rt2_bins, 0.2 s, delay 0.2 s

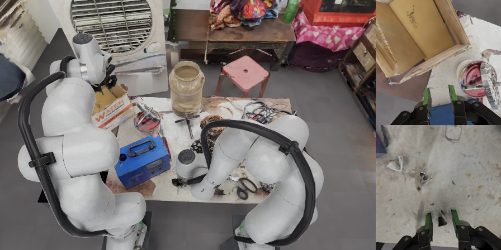R 217 35 16, 0 0 -100, 25 -97 0, 36. L 563 441 335, 16 7 -98, 42 -91 0, 34. Camera -173 37 1170, 55 0 -83, 3 -100 2

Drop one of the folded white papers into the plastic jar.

0 128 128 128 128 128 129 255 128 128 128 128 128 128 156
